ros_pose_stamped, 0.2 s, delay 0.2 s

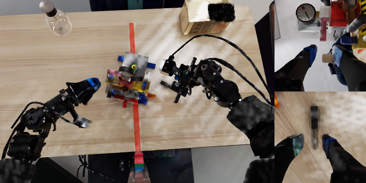R 333 -151 65, 14 23 -96, 88 -48 2, 27. L 309 104 208, 51 -86 2, 2 -1 -100, 26. Camera 154 1 750, 22 -2 -98, -5 -100 1
right_pose: {position: {x: 0.3335, y: -0.1513, z: 0.0647}, orientation: {x: -0.852, y: -0.506, z: -0.120, w: 0.061}}
right_gripper: {position: 0.0275}
left_pose: {position: {x: 0.3091, y: 0.1041, z: 0.2079}, orientation: {x: -0.182, y: 0.678, z: -0.686, w: 0.193}}
left_gripper: {position: 0.0258}

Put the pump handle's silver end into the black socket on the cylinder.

right_pose: {position: {x: 0.3319, y: -0.1509, z: 0.0618}, orientation: {x: -0.853, y: -0.506, z: -0.110, w: 0.060}}
left_pose: {position: {x: 0.3093, y: 0.1042, z: 0.2080}, orientation: {x: -0.182, y: 0.677, z: -0.686, w: 0.194}}
left_gripper: {position: 0.0268}
